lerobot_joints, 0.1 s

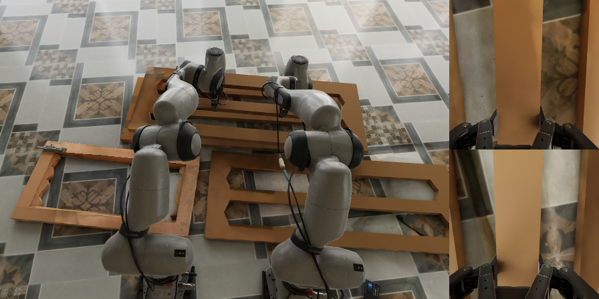R joints -2 50 4 -74 -3 125 94, 751 -227 84, 1 0 -100, -100 3 -1, 58. L joints 3 59 -20 -61 20 117 -107, 764 109 84, 0 1 -100, 100 -3 0, 58. Camera -88 34 1187, 48 1 -88, 6 -100 2
{"right_j1.pos": -1.8, "right_j2.pos": 50.2, "right_j3.pos": 3.8, "right_j4.pos": -74.3, "right_j5.pos": -3.3, "right_j6.pos": 125.4, "right_j7.pos": 93.6, "right_grip.pos": 65, "left_j1.pos": 2.6, "left_j2.pos": 59.4, "left_j3.pos": -20.5, "left_j4.pos": -60.8, "left_j5.pos": 20.0, "left_j6.pos": 117.0, "left_j7.pos": -106.7, "left_grip.pos": 65}

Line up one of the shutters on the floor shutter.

{"right_j1.pos": 1.3, "right_j2.pos": 53.7, "right_j3.pos": 3.6, "right_j4.pos": -67.8, "right_j5.pos": -3.1, "right_j6.pos": 121.3, "right_j7.pos": 95.7, "right_grip.pos": 20, "left_j1.pos": 5.6, "left_j2.pos": 58.3, "left_j3.pos": -20.3, "left_j4.pos": -62.5, "left_j5.pos": 19.3, "left_j6.pos": 117.5, "left_j7.pos": -104.3, "left_grip.pos": 20}
